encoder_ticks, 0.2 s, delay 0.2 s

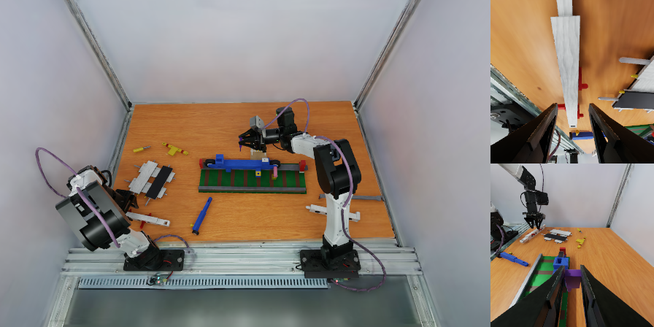R joints 19 119 77 12 -67 -31, 414 1 158, 1 98 -20, 100 -1 3, 21. L joints 41 85 48 -62 9 -34, 159 408 50, -3 -23 -97, 97 -24 2, 45. Camera -173 -9 944, 52 0 -85, 0 -100 0
2261,3403,2921,2182,1285,1693,21,2515,3015,2591,1339,2150,1662,45

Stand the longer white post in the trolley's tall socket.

2261,3403,2921,2182,1285,1693,10,2501,3034,2539,1405,2150,1645,45
